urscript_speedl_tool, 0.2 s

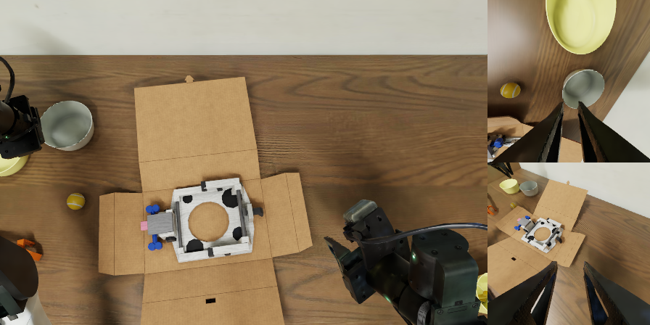R 152 603 115, -44 65 62, 82 0 57, 38. L -411 692 331, -8 97 24, -30 -26 92, 22. Camera 818, 0 93 37, 100 0 0

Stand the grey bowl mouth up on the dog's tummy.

speedl(in_tool([0.000, 0.000, 0.000, 0.00, 0.00, 0.00]), a=5) # right
rq_move(151) # right
speedl(in_tool([-0.033, -0.010, 0.046, 0.00, -0.01, 0.09]), a=5) # left
rq_move(196) # left
